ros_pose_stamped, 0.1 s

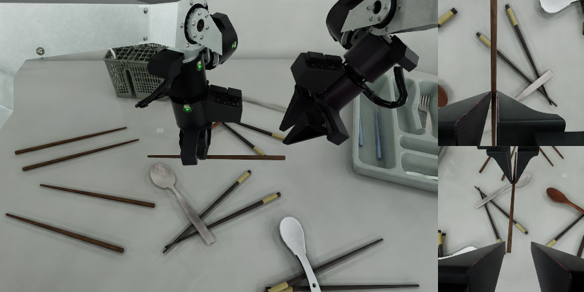R 377 -117 140, 0 53 -85, 100 2 2, 33. L 366 31 103, 0 -9 -100, -100 3 0, 5. Camera 28 -1 467, 70 0 -72, 0 -100 0
right_pose: {position: {x: 0.3773, y: -0.1171, z: 0.1402}, orientation: {x: -0.671, y: -0.688, z: -0.200, w: 0.192}}
right_gripper: {position: 0.0331}
left_pose: {position: {x: 0.3661, y: 0.0310, z: 0.1031}, orientation: {x: 0.695, y: -0.718, z: 0.032, w: 0.033}}
left_gripper: {position: 0.0046}

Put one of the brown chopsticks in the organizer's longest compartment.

right_pose: {position: {x: 0.3760, y: -0.1110, z: 0.1089}, orientation: {x: -0.673, y: -0.687, z: -0.195, w: 0.195}}
right_gripper: {position: 0.0319}
left_pose: {position: {x: 0.3718, y: 0.0072, z: 0.1050}, orientation: {x: 0.702, y: -0.711, z: 0.033, w: 0.030}}
left_gripper: {position: 0.0000}
